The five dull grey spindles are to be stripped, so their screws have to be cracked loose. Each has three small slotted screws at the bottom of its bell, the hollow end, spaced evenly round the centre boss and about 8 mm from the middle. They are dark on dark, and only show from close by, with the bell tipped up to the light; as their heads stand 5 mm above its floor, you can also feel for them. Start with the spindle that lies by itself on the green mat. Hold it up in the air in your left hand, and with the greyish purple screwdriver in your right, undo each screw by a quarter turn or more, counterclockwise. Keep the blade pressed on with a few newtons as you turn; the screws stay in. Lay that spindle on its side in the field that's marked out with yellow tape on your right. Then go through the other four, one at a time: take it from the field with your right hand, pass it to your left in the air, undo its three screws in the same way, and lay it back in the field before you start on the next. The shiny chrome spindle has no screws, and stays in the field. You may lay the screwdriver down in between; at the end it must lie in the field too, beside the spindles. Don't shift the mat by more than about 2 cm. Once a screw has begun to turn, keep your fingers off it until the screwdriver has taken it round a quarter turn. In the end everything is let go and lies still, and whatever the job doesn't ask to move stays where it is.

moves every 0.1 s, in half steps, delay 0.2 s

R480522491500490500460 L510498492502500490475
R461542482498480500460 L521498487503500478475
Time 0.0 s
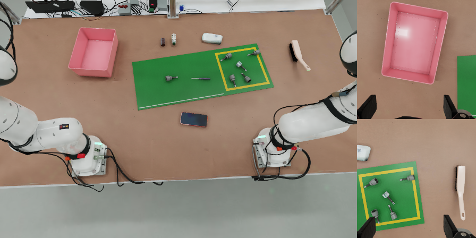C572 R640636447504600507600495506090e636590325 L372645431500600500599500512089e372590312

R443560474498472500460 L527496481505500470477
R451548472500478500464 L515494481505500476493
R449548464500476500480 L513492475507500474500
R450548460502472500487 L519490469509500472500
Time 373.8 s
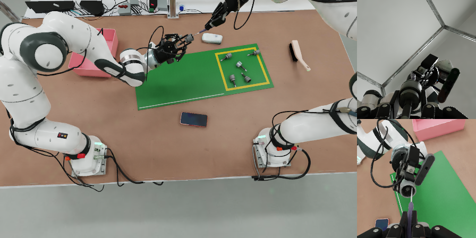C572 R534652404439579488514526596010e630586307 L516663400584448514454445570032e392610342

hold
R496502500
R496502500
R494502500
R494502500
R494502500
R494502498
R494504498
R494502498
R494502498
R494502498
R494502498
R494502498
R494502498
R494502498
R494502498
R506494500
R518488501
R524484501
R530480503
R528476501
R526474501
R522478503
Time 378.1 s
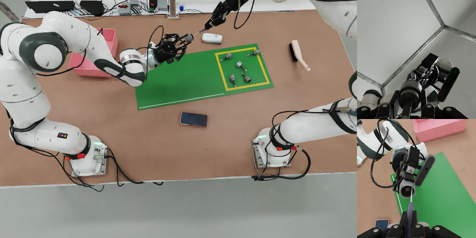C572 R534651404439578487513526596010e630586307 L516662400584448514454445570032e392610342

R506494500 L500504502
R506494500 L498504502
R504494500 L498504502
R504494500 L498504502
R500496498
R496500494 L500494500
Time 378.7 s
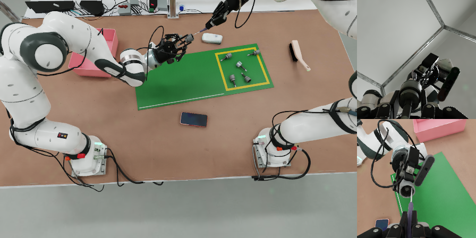C572 R535651405438578487513526596010e630586307 L516663400584448515454446570032e392610343

R494504492 L500492498
R494504494 L500490498
R494506494 L500492498
R496504496 L500492498
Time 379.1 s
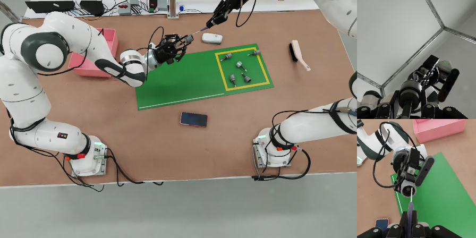C572 R535650405438578487513526596010e630586307 L516664400584448515454446570032e392610343

R498504498 L500494496
R500504500 L500496496
R502504500 L500498496
R502504500 L500498496
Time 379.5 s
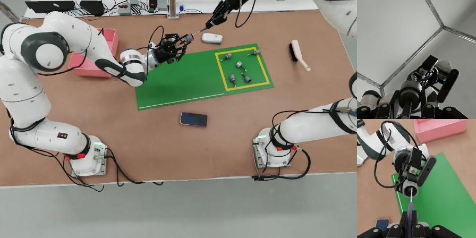C572 R534650404439578487512526596010e630586307 L516663400584448515454446570032e392610343

R502504500 L500498496
R504502500 L500498496
R510498502 L498498496
R514494503
R520490505
R524486503
R526486501
R526486499 L498504498
R520490499 L498504498
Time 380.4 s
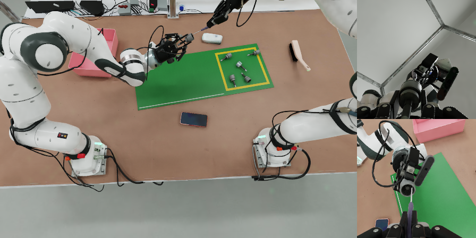C572 R536650405438578488513526596010e631586307 L516662400584447514454446570032e392610343

R516494499 L498504498
R512498499 L498504500
R512498499
R512498499
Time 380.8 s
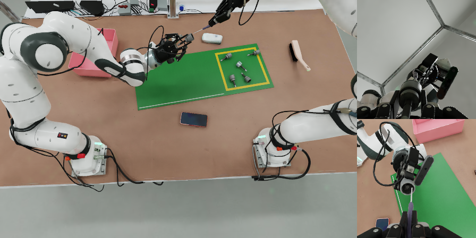C572 R537648405438578488514526596010e631586306 L516662400584448514454445570032e392610343

R510498500
R508498500
R504498502
hold
hold
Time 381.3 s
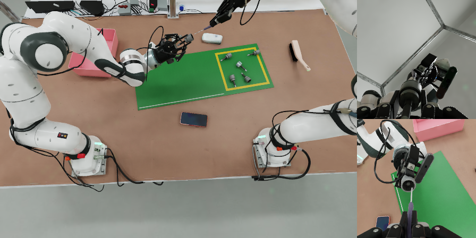C572 R539648405439578487513526596010e631586306 L515663400584448514454445570032e392610343

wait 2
R498502494
R497502486498500500491
R491500486
R487498485496502498491
R484502489
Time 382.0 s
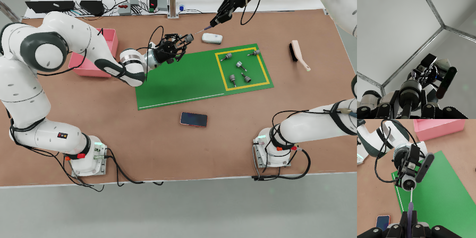C572 R539648404439578487513526596010e631586305 L516663400584448514454445570032e392610343

R482504491496506498491
R482506495496506498491
R482508499496506498491
R484510505496506498491
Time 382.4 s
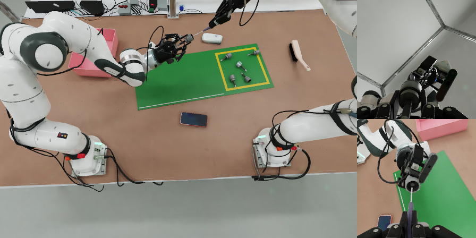C572 R537648402439578486512526596010e631586305 L516663400584448514454445570032e392610343

R486512511496506500491
R487512515496506500491
R485514519498506500491
R485514519498506500491
R485512519498506500491
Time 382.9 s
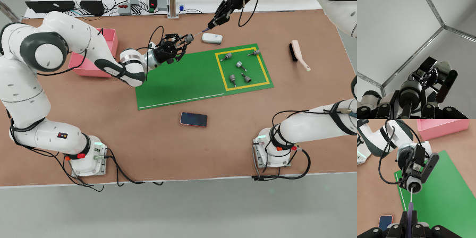C572 R536649402440578485512527596010e631586305 L516663400584448514454445570032e392610343

R485512517498506500491
R483510515498506500491
R483510515498506500491
R483510513498506500491
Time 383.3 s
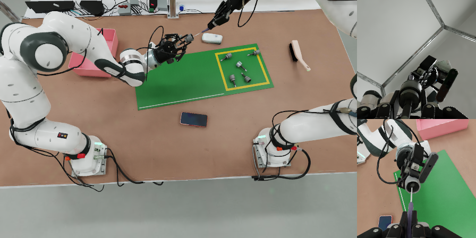C572 R536650402440578485512527595010e631586306 L516663400584448514454445570032e392610343

R483510513
R483510513
R483508513
R483508513
R486508511
R488504507
R492500506
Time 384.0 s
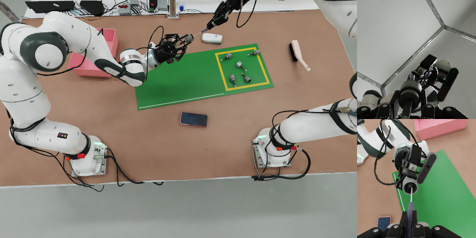C572 R535651404440578486513527595010e630586307 L516663400584448514454445570032e392610343

R494496502
R496494502
R498494500
hold
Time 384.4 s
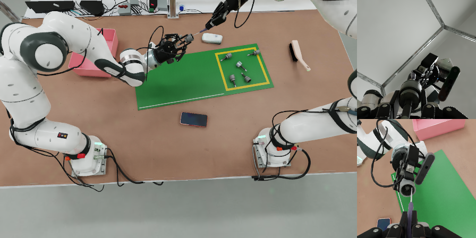C572 R534651404440578486515528595010e630586308 L516663400584448514454445570032e392610343

hold
hold
hold
hold
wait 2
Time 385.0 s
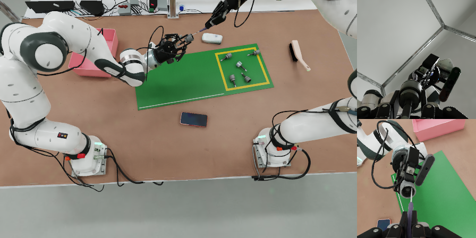C572 R534651405439578487515528595010e630586308 L516663400584448514454445570032e392610343

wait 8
R500502498
hold
R500504498
R498506498
R498506498
R498506498
R498508498
R498506498
R496506500
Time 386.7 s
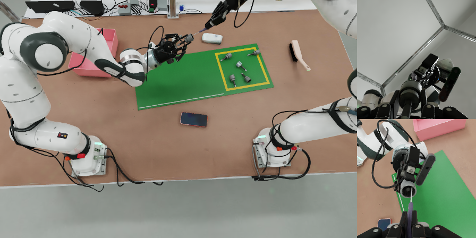C572 R534651404439578486514528595010e630586308 L516663400584448514454445570032e392610343

R498504500
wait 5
R498502502
R496502500
R494502500
R494502500
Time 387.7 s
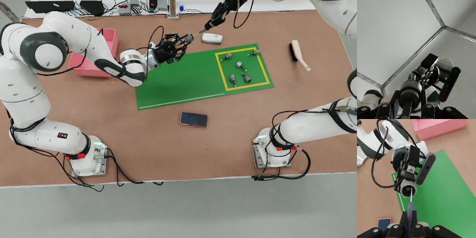C572 R534652404440578486515529595010e630586308 L516663400584448514454445570032e392610343

R494502498
R494502498 L502498498
R494502498 L502496498
R492502498 L502496498
R492502498 L502496498
R494502498 L502496498
R494502498 L502496498
R494502498 L502496496
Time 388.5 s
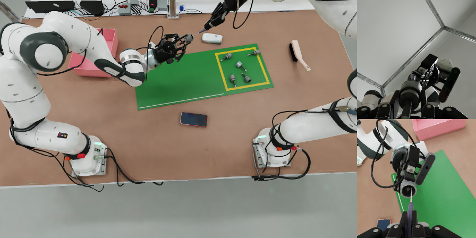C572 R533652404440578486515528595010e630586308 L515663400584448515454445570032e392610343

R494502498 L502496496
R494502498 L502496496
R494502498 L502496496
R494502498 L502496496
R506494500 L502496496
R516488501 L502496496
R522484503 L502496498
R528480503 L502496498
R526480503
R522480503
R516484501 L498506506
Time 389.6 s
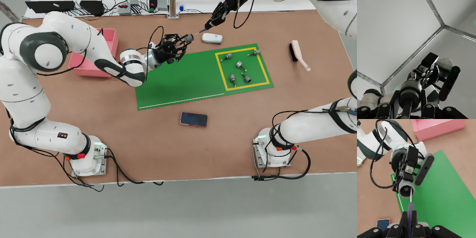C572 R534652404439578487515528595010e630586308 L516662399584447514454446570032e392610343

R512486501 L498506508
R508490500 L498508508
R506492500 L498508508
R506492500 L498508508
R504494500 L498506506
R504496500 L498506504
R504496502 L500504502
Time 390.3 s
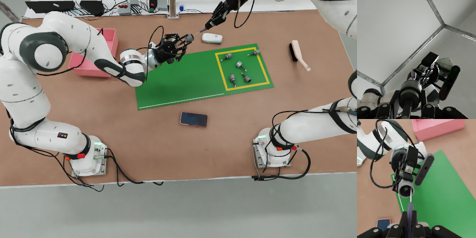C572 R534651404439578487515528595010e630586308 L516662399584447514454445570032e392610342

R504498502 L502504500
R504498502
R506498502
R506498502
R506496502
R506496502
R506496502
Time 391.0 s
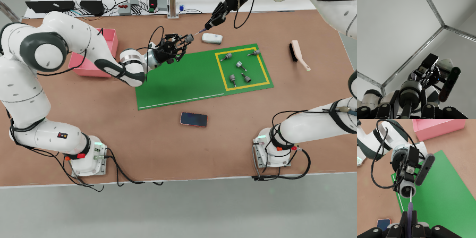C572 R534651404439578487515528595010e630586308 L516663400584448514454445570032e392610342

R506496502
R506496502
R504496500
hold
R500496498
R498496498
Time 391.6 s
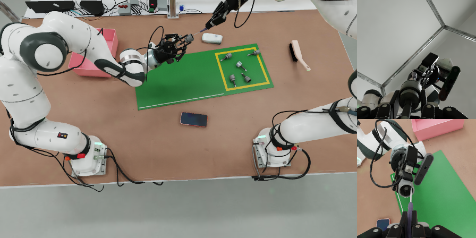C572 R534651405439578487515528595010e630586308 L516663400584448514454445570032e392610342

R498496498
R498496500
hold
hold
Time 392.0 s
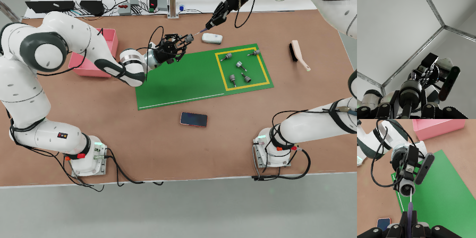C572 R535651404440578486515528595010e630586308 L516663400584448514454445570032e392610342

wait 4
R498502500
R496504500
R496504500
R496506500
R496506500
R494508500
R494510500
R492510500
R492510500
R492508500
R492506500
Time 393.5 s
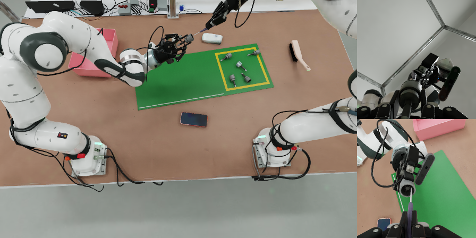C572 R534651404439578486514528595010e630586308 L516663400584448514454445570032e392610342

R494506500
R494506500
R496504500
R498504502
hold
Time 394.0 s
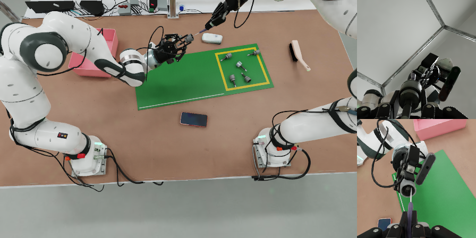C572 R534652404440578485514529595010e630586308 L516663400584448514454445570032e392610342

hold
hold
hold
hold
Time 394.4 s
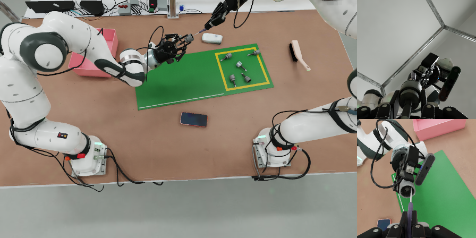C572 R534652404439578486514528595010e630586308 L516663400584448514454445570032e392610342

hold
R498502498
R498502498
R496504496
R494504496
R494504496
R494504496
R494504496
R492504496
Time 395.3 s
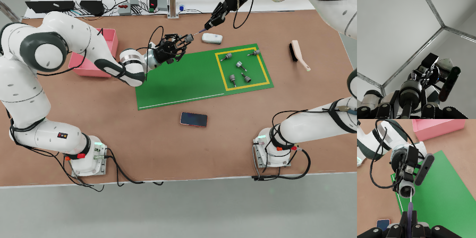C572 R533652405439578486515528595010e630586308 L515663400584448514454445570032e392610343

R492504496
R494502496
R494502496 L502496498
R494502496 L502496498
R494502496 L502496498
R494502496 L502496498
R494502496 L502496498
R494502496 L502496498
R504494496 L502496498
R516488499 L502496498
R522484499 L502496498
R528480499 L502496498
R524480499
R520480501
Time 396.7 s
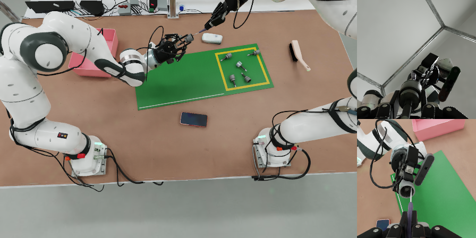C572 R534652405439578487515528595010e630586308 L516663400584448514454445570032e392610343

R514486501 L496506502
R510488500 L494508502
R506490498 L494508502
R504492498 L494508502
R502494498500502500491 L494508502
R502494498 L494506502
R502496498 L494506502
R502496498 L496506502
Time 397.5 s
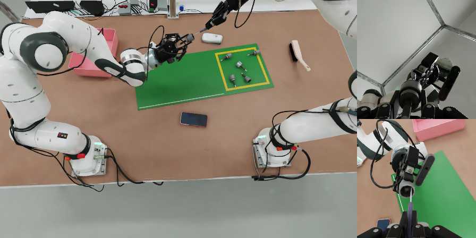C572 R534651404439578487515528595010e630586307 L516662400584447514454445570032e392610343

R502496498 L496504500
R502496496 L496502500
R502494496
R504492498
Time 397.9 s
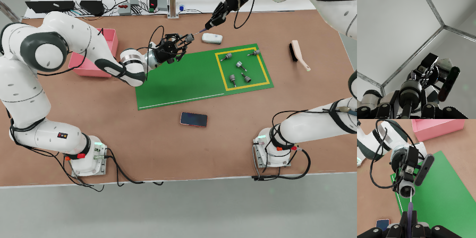C572 R534652404439578487515527595010e630586307 L516662400584448514454445570032e392610343

R504492498
R504492498
R504492498
R504492498
R504492498
R504492498
R504492498
R504494498
R504494498
R504496500
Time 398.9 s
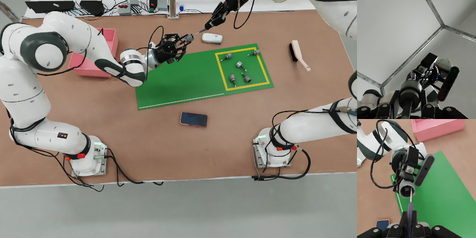C572 R534652404439578487515527595010e630586307 L516662400584447514454446570032e392610343

R504500502
R502502502
R502504502
R500504502
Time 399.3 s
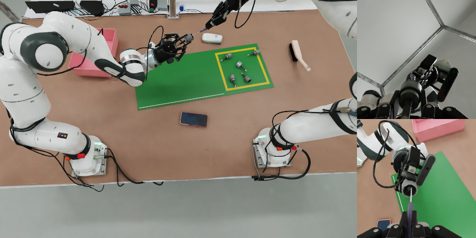C572 R534651404439578487515527595010e630586307 L515663400584447514454445570032e392610343

R500504502
R500504502
R500504502
R500504502
R500504502
R500504502
R500504502
R500504502
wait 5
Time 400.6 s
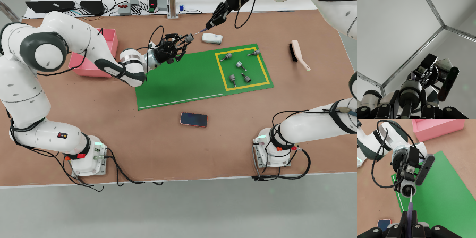C572 R534651404439578487515528595010e630586307 L516662400584448514454445570032e392610342

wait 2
R498498502
R498500502
R498500502
R496502502
R496504502
R496504502
R496506502
R496506504
R496506504
R498504504
R498502504
R498502504
R498502504
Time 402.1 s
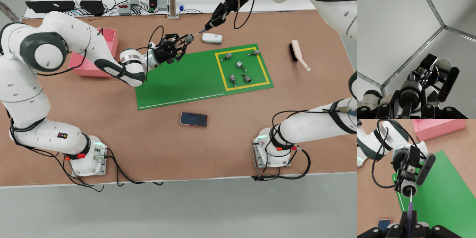C572 R534652404439578486515528595010e630586307 L516662400584448514454445570032e392610342

R500502504
hold
hold
hold
hold
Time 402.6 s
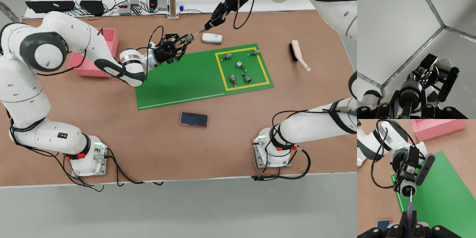C572 R534652404439578487515528595010e630586307 L515662400584448514454445570032e392610342

R506498500
R510494502
R514490503
R516486501
R512484499
R510484494
R506484494
R506484494
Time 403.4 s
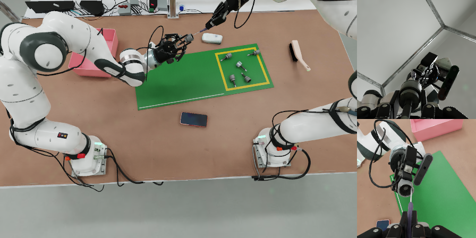C572 R534652405439578488516528595010e630586307 L516662400584448514454445570032e392610342

R504484494
R502486494
R502486494
R502488494
R500490494
R500490494
R500492494
R498492494
R498492494
R500492494
R500492496
R500492496
R500492496
R500494494
R502496494
R502498496
R502500496
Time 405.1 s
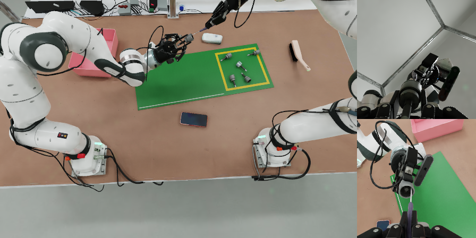C572 R534651405439578487516528595010e630586307 L516662400584448514454445570032e392610342

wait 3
R502502500
R500502500
R500504500
R500506502
R498506502
R498508502
R498508502
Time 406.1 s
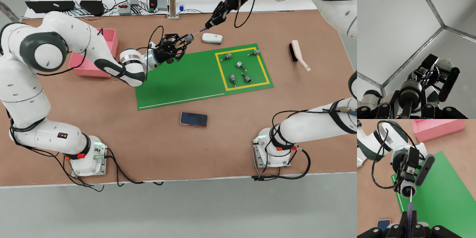C572 R534651404439578487515528595010e630586307 L516662400584448514454445570032e392610342

R498510502
R496510502
R496510502
R498510502
R498510504
R500510504
R500510504
R498508504
R498506506
R498504504
R498502504
R496500502
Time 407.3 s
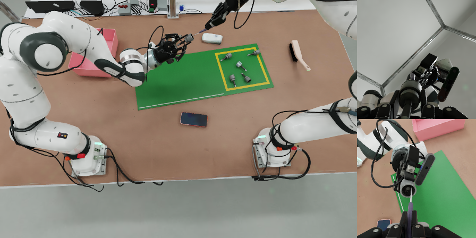C572 R534652404439578487515528595010e630586307 L516662400584448514454445570032e392610342

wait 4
R504496502
R508492502
R512488502
R516484503
R514482501
R512480499
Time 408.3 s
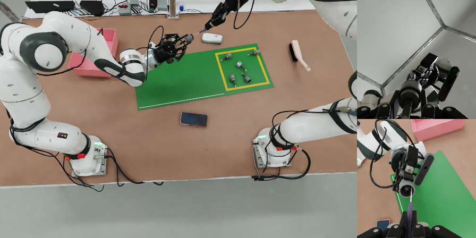C572 R534652405439578487516528595010e630586307 L516662400584448514454445570032e392610342

R508482496
R506484496
R504486494
R504486494
R502488496
R502488496
R502490496
R500492496
R500492496
R500492496
R500492496
R500492496
R500492496
R502494496
R502496496
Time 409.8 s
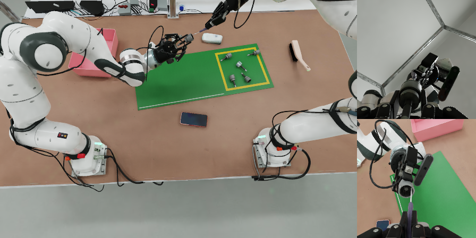C572 R534651405439578488516527595010e630586307 L516662400584448514454445570032e392610342

R504498496
R504498498
R504498500
R504500500
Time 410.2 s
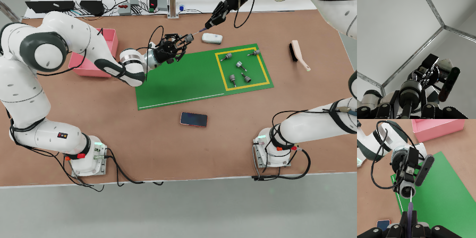C572 R534651404439578487515528595010e630586307 L516662400584448514454445570032e392610342

R504500500
R504500500
hold
hold
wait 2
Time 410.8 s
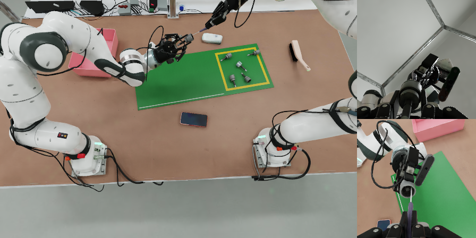C572 R534651404439578487515528595010e630586307 L516662400584448514454445570032e392610342

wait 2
R498502498
R498504498
R498504498
R498506500
R498508500
R498508502
R498510502
R498510502
R498510502
R498510502
R498510502
R498510502
R498508504
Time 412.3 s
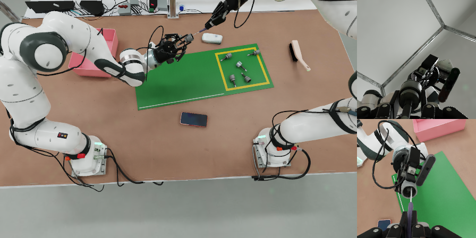C572 R534651404439578487515528595010e630586307 L516662400584448514454445570032e392610342

R498504504
R498502504
hold
hold
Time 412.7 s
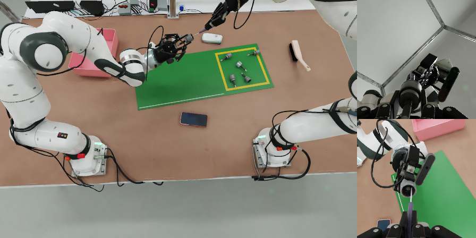C572 R534652404439578487515528595010e630586307 L516662400584448514454445570032e392610342

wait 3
R496500500
R496502500
R494502500
R494504500
R494504500
R492504500
R492502500
R492502500
R492502498
R492502498
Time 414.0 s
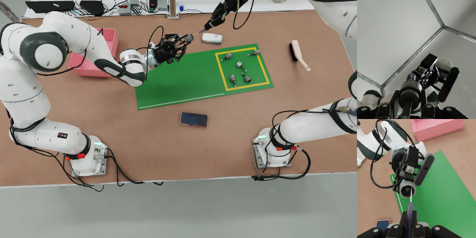C572 R533652404439578487515527595010e630586307 L515663400584448514454445570032e392610343

R492502498
R494502498
R494502498
R494502498 L502498498
R494502498 L502498498
R494502498 L502498498
R504494500 L502498498
R516488501 L502498498
R522484503 L502498498
R528480503 L502498498
R526476501 L502498498
R524474501
R518478503
R516480501
R512484501
R508486500
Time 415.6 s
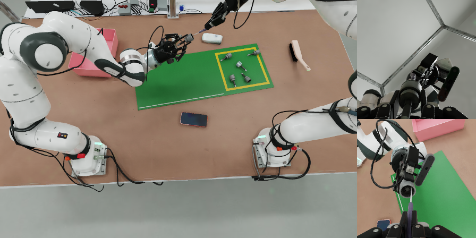C572 R534652404439578487515528595010e630586307 L516662400584448514454445570032e392610343

R508486500
R508488502
R508488502
R506490502
R506490502
R506492502
R506492502
R506492502
R506492502
R506492502
R506492502
R506492500
R506492500
R506492500
R506492500
R506492500
R506492500
R504494500
R504496498
R502500494
R500504494
R500504496
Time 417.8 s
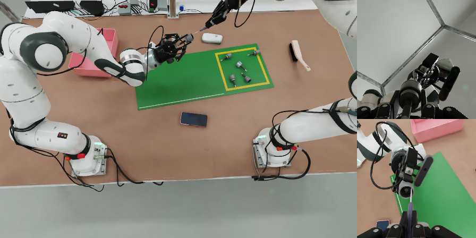C572 R534650405439578488516527595010e630586307 L516662400584448514454445570032e392610343

R500504498
R500504498
R500504498
R500504500
R500504500
R500504500
R500504500
R500504500
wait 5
